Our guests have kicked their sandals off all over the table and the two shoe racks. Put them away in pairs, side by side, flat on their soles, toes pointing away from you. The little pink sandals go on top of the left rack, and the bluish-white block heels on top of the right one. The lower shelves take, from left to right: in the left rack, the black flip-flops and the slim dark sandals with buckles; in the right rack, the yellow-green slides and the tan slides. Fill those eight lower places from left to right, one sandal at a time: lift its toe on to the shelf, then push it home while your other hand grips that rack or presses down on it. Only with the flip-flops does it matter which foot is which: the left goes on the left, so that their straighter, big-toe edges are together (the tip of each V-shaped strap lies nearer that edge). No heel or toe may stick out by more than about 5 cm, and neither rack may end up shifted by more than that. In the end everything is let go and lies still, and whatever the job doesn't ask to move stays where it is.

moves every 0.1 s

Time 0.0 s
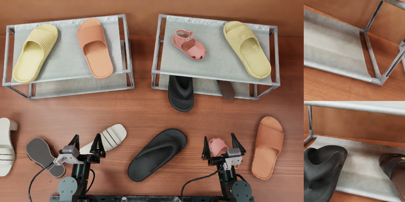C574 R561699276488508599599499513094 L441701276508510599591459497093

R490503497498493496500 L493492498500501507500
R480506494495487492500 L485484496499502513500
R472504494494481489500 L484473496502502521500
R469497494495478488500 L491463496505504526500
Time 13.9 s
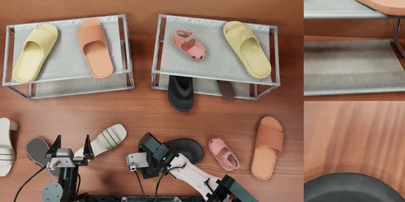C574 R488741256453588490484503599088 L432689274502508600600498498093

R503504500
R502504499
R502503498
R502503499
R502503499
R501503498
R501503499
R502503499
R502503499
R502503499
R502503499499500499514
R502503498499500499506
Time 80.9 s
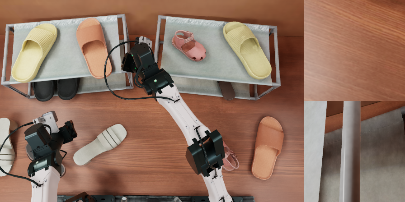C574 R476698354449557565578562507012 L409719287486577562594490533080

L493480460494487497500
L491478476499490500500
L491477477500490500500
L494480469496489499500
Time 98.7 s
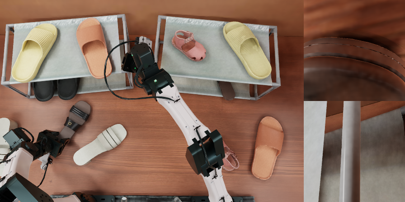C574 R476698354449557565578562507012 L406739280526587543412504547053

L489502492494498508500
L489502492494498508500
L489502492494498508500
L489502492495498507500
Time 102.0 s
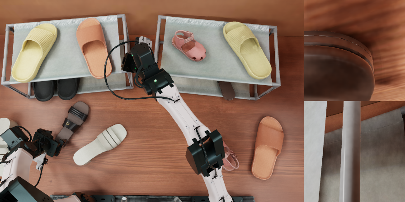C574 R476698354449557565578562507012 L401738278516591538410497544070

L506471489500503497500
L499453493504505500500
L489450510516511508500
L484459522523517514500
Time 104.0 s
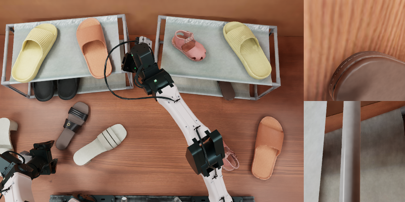C574 R476698354449557565578562507012 L399733265511585552496448585079

L499476516524527517500
L498476516524527518500
L498476516524527518500
L498476516524527518500
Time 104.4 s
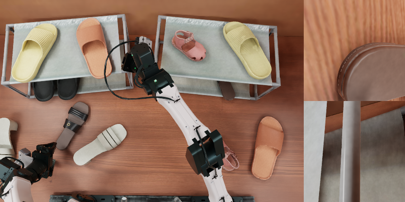C574 R476698354449557565578562507012 L398733263513581558523441577079

L498476516524526518500
L498478515524526518500
L498479515524526518500
L498479515524526518500
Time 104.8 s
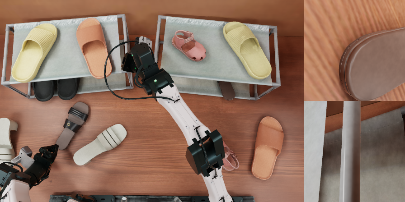C574 R476698354449557565578562507012 L398733263516576562548439563079

L498478515524526519500
L499478514524525519500
L499478513524525519500
L499479513524525518500
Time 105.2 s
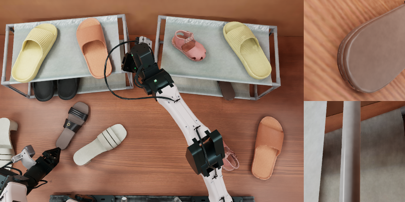C574 R476698354449557565578562507012 L399734262521573566569442543079

L498478513525524519500
L495477514525524521500
L493475515526523522500
L492475515526523522500
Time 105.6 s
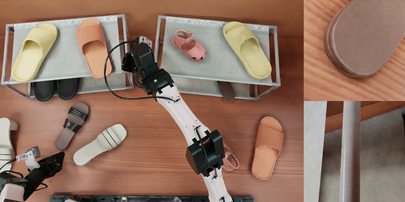C574 R476698354449557565578562507012 L401735260527569567584449519079

L489474515526522523500
L486474515527522524500
L485474515527521524500
L484474515527521525500
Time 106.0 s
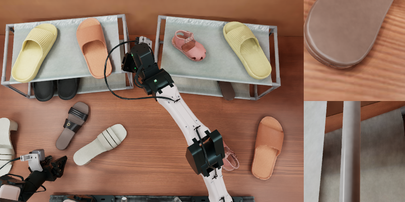C574 R476698354449557565578562507012 L402735259534565568591460493079

L484474515527520525500
L483475515528519525500
L483476515528519525500
L482477514527518525500
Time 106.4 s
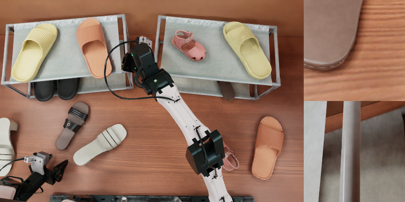C574 R476698354449557565578562507012 L403735258540561568591476467079

L481477515524512521500
L480477516520505516500
L480477517517501511500
L481477517516498507500
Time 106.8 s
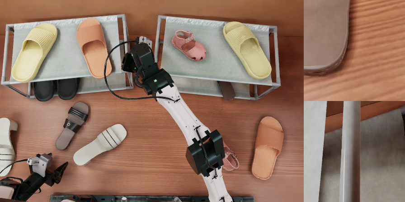C574 R476698354449557565578562507012 L403734258541560568589489456079

L481477517515497506500
L481478517514496505500
L484480515513496503500
L489483512511496502500
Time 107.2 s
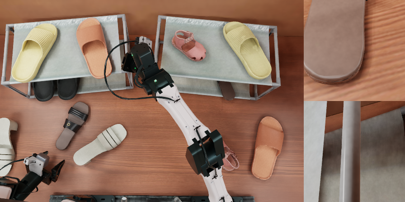C574 R476698354449557565578562507012 L400732260539557572590494456079

L493486509509497501500
L496489507506498500500
L497492505504499501500
L498495503
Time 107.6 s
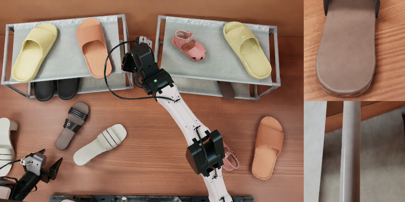C574 R476698354449557565578562507012 L399729262537553576590497457079

L500498501
hold
hold
hold
L504502509499498500500
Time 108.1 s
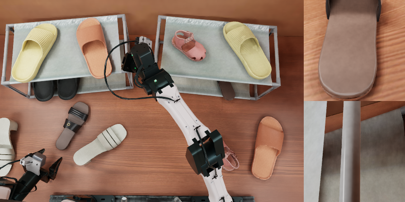C574 R476698354449557565578562507012 L398729262536553577591500458079

L508503518499496499500
L517508522499495495500
L522514521498494489500
L520513512497495487500
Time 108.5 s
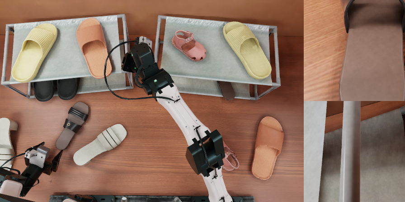C574 R476698354449557565578562507012 L398730270530553580592508461079

L519514508496495487500
L515515508497496491500
L516516507497497491500
L516517504496497490500
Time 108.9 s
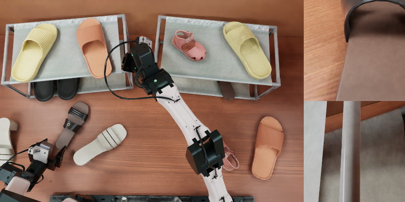C574 R476698354449557565578562507012 L399732273528551581593507464079

L516518502495497490500
L516519501495498491500
L515518500495498492500
L514519499495499492500
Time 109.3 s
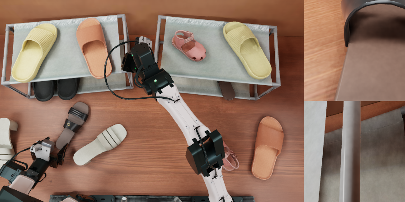C574 R476698354449557565578562507012 L400734275527550582594505466079

L514519499495499493500
L514519499495499493500
L514517498495499494500
L513515496494499494500
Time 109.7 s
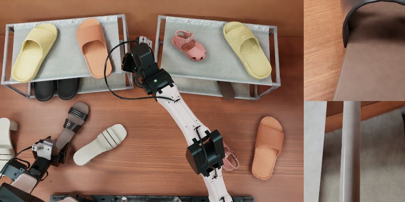C574 R476698354449557565578562507012 L401736276527550582594504467079

L512514495495500494500
L511513495495500495500
L511513495495500495500
L511512495495500495500
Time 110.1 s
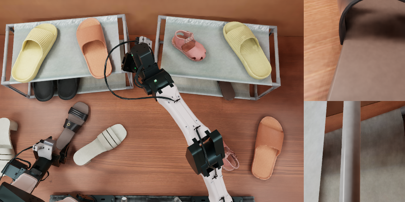C574 R476698354449557565578562507012 L402737276528551581594501467079

L510510496496500496500
L506506497498500498500
L503503499
hold
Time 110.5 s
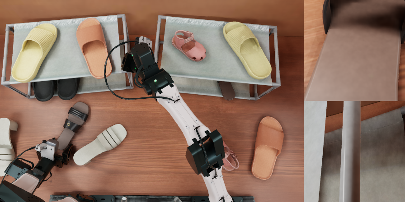C574 R476698354449557565578562507012 L404739275529552580594498467079

hold
hold
hold
L500500500500500500460
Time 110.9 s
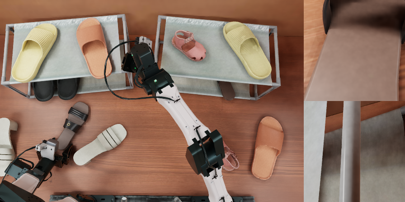C574 R476698354449557565578562507012 L404739275529553580594498467068

L500500500500500500460
L500500500500501500472
L500500500500501500480
L500500500500500500480
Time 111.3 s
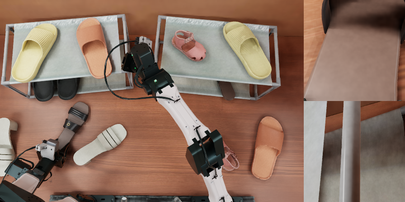C574 R476698354449557565578562507012 L404739275529553580594498467050

L500500500500500500480
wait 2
L500495500
L500490500
L499482501
L496476502
L493468504503500504490
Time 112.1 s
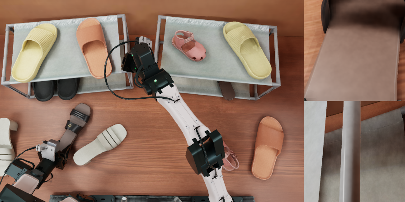C574 R476698354449557565578562507012 L406737273532555577594491468050

L490461507505501505490
L488466509507501506490
L488475509507501507490
L492482508506501505490
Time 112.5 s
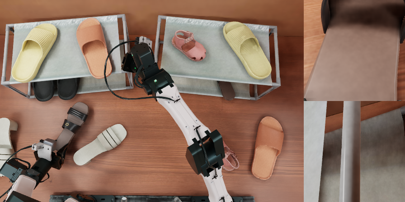C574 R477698354449557565578562507012 L405732273531556577594492468050

L493484507506501505490
L493483507506501505490
L493483507507501504490
L494486507506501503490
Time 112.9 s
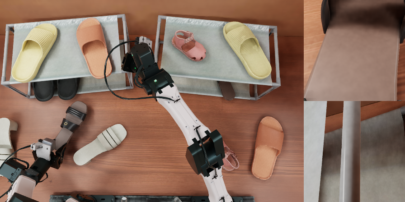C574 R477698354449557565578562507012 L404730274530555578595495468050

L497490505505501502490
L499494503503501501490
L499496502
L499498501
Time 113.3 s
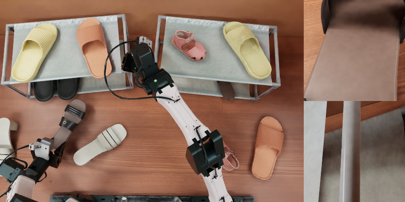C574 R477698354449557565578562507012 L404728275530553580594497467050

hold
hold
hold
L504498503497501499490
L510495506495502498490
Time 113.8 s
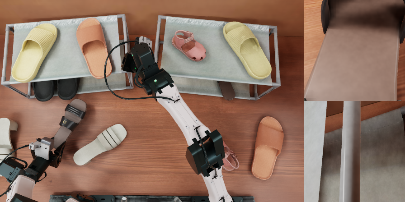C574 R477698354449557565578562507012 L405727276531553579594497465050

L516492510491502497490
L518492512488501496490
L519492514484497496490
L518492515482494497490
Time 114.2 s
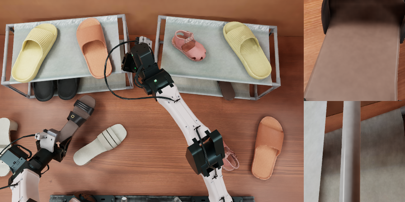C574 R477698354449557565578562507012 L413722281537559572591493459050

L517491515481488498490
L514491514480484500490
L513491513480481501490
L510492514481478502490
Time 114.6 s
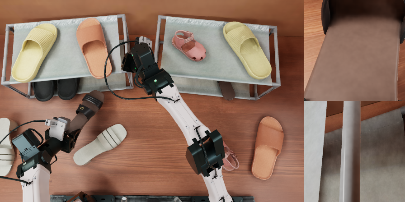C574 R477698354449557565578562507012 L423717287533569564593488465050

L509494515483476504490
L509495515485474505490
L507499516487472507490
L505501518490471509490
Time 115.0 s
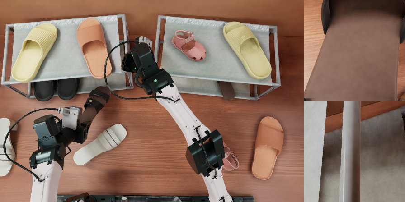C574 R477698354449557565578562507012 L433714293523578558597487479050

L501506520492469510490
L496509522494468511490
L487515520495473509490
L479517518498479508490
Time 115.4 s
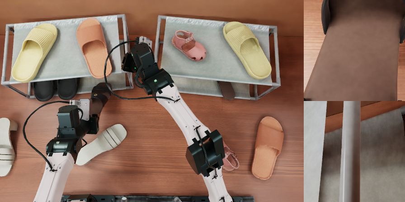C574 R477698354449557565578562507012 L439717299509582557600491497050

L477517518499485507490
L481517517499489507490
L483518517498491506490
L484516518499492506490
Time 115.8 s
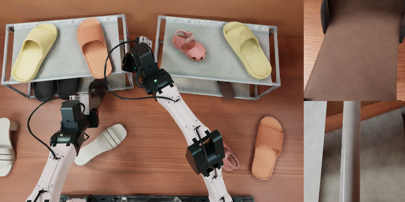C574 R477698354449557565578562507012 L437721306505581558600492502050

L484518515498493506490
L484519511498493506490
L484520512499493506490
L484522513501493506490
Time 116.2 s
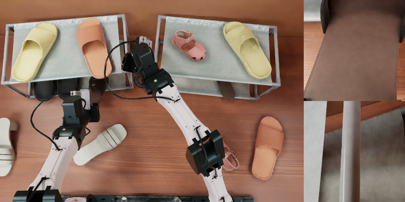C574 R477698354449557565578562507012 L437723312505578562600492502050

L483525521503493506490
L482526528504493506490
L482526527504493506490
L482522526504493506490
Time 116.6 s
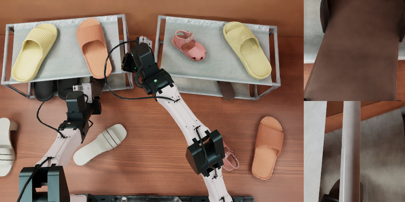C574 R477698354449557565578562507012 L436728322505572569600492501050

L481519524504493506490
L482515515502493506490
L482513514502493506490
L482512514503493506490
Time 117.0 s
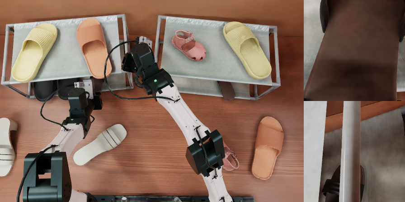C574 R477698354449557565578562507012 L436731329505567574600492501050

L481512515503493506490
L481511513503492506490
L481509511502492506490
L481509509502492506490
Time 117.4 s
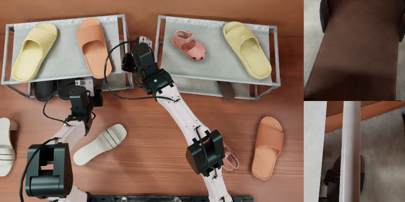C574 R477698354449557565578562507012 L436733333504564577600492501049

L482508508502493505490
L482509508504492506490
L482511507505492506490
L482513503504492505490
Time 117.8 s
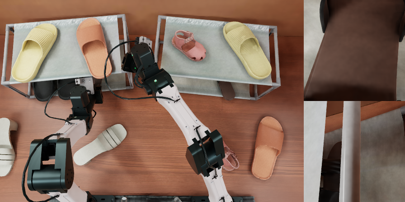C574 R477698354449557565578562507012 L435732337504557582600493500049

L483516497500492505490
L483518492497493505490
L483518490496492505490
L483517490496492504490
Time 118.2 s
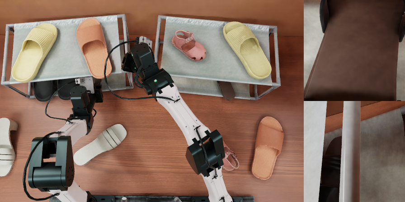C574 R477698354449557565578562507012 L435732338503555584600493500049

L483518490495492504490
L485515492496493504490
L487509495498494503490
L491503498499496502490
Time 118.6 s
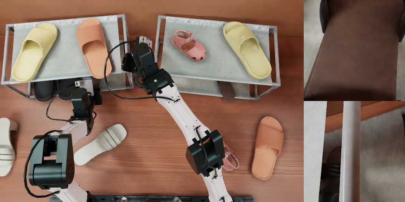C574 R477698354449557565578562507012 L432736336498558582600497505049

L495500499
L498499500
hold
hold
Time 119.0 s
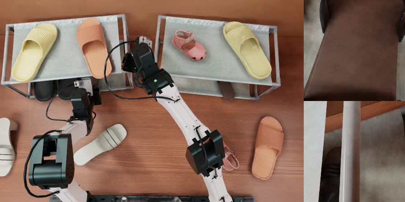C574 R477698354449557565578562507012 L431736336496558582600497507049

hold
R500500500500500500525 L501499500500500500516
R500500499500500500525 L501499500500500500516
R499498500501500500517 L501499500500500500511
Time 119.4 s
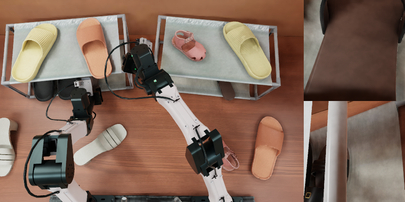C574 R477701353450559563579561505035 L431736336496558582600497507064

R499491502503499500500
R498486502504499501500
R498486502504499501500
R499487502504499501500
R499487502503499501500
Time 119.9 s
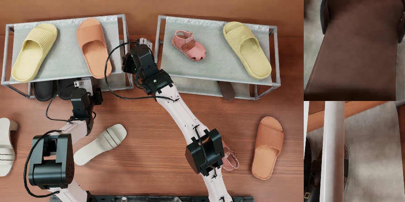C574 R477701353450559563579561505035 L431736336496558582600498507064

R504483498 L502497493
R508478496 L502495486
R516468491503500499500 L504488474
R522456486503500499500 L505479467
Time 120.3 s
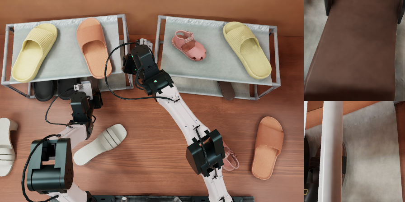C574 R478700351451561562580560505035 L431735330495559581600498507064

R526447484504500499500 L506475465
R529449485505502496500 L496479473503503499500
R529459483505502493500 L486485481504506498500
R530474482504502490500 L477491486504508498500
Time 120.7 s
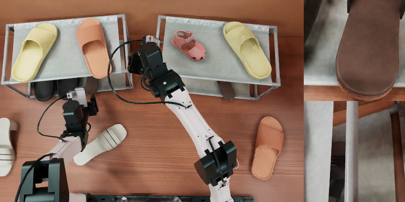C574 R485687346453560564582557506035 L427728322495556583600497508064

R533482482504503489500 L476491489505510499500
R540487481504503489540 L476489492506512499482
R546489480504503489540 L474488492507513499482
R549489479504503490521 L473486492508514499491
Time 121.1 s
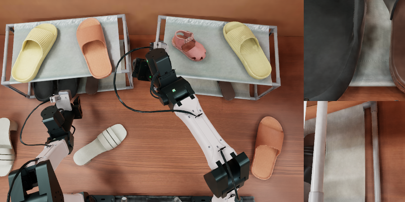C574 R495686339461565565588548505076 L413725319499551586600495504046

R537489485505503492500 L486488495507513499500
R535491485505502493500 L486487497507513500500
R537496483505502493500 L481485499508513500500
R544499479504502492500 L469483499510512500500
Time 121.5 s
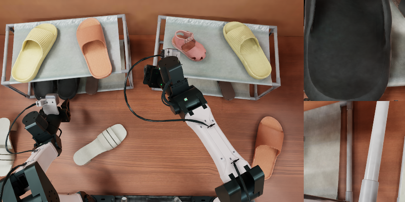C574 R506686334466566567591541505078 L403721317504545589600495498046

R535495485504502493500 L480489500507512500500
R534495485505501493500 L483494498506513499500
R537500484505501493500 L480493498507513498500
R544505480504502492500 L470490496509512498500
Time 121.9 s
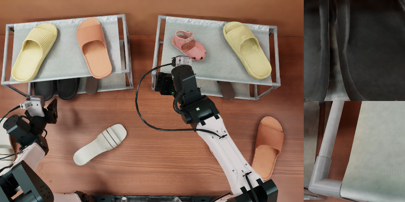C574 R517688328471566569593535506078 L392718316510539591599494492046

R534500485504502494500 L481493498507511499500
R533501486505501494500 L482492498507512499500
R536506486505500494500 L479492497508513499500
R543511483504501492500 L468489495510512499500
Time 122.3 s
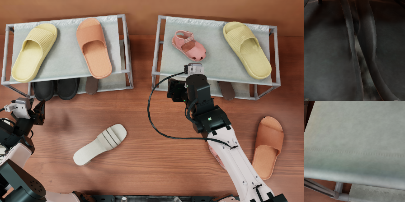C574 R528690324476565573595529505078 L381715314516533593599494485046

R531507487503500494500 L479492496508510499500
R529507487503499495500 L481492499508511499500
R532510488504499495500 L478492500508512499500
R539515485503499494500 L467491499509511500500
